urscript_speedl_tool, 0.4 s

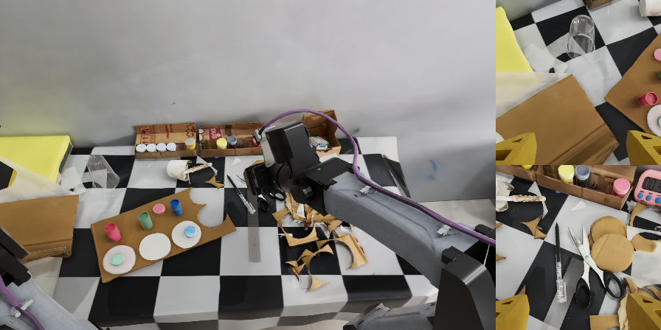R 42 549 459, -29 68 67, 91 -1 40, 57. L -480 470 394, 24 79 56, 93 -1 -37, 55. Camera 723, 0 75 66, 100 0 0

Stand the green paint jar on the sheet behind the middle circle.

speedl(in_tool([0.000, 0.006, -0.001, 0.00, -0.01, 0.01]), a=5) # right
rq_move(96) # right
speedl(in_tool([0.000, 0.000, 0.000, 0.00, 0.00, 0.00]), a=5) # left
rq_move(101) # left
